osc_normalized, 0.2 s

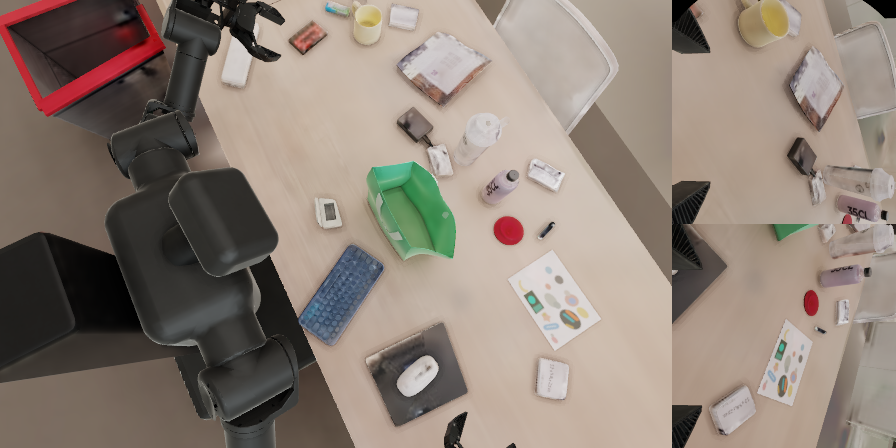R 381 -545 227, 71 40 -58, 52 -86 5, 108. L 381 549 218, 72 -39 -58, -50 -87 -3, 108. Camera 160 -222 1215, 11 23 -97, 90 -44 0

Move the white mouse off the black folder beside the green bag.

[0.005, 0.007, -0.001, 0.000, 0.000, 0.000, -1.00, 0.000, 0.000, 0.000, 0.000, 0.000, 0.000, -1.00]
